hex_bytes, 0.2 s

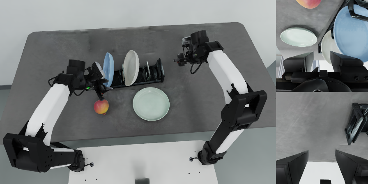R 244 684 543, -8 87 49, -99 0 -16, 50. L -137 685 403, 60 72 35, -44 -7 89, 39. Camera 859, 0 88 47, 100 0 0

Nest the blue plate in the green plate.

8008008008008008006EA7EB8907D17EB7B163D8CA
